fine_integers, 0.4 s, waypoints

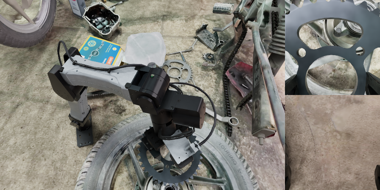R 273 -449 309, 49 -2 -87, -3 -100 1, 98. L 295 140 240, 14 -35 -93, -95 -31 -3, 79. Camera 184 6 779, 12 53 -84, 97 -24 -1
27320,-44937,30863,30235,-356,8012,9819,29529,13990,24036,23367,-17133,4770,7891

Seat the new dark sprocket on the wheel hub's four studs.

27325,-44935,30876,30233,-358,8022,9820,27652,9069,24748,21435,-18396,4607,3771
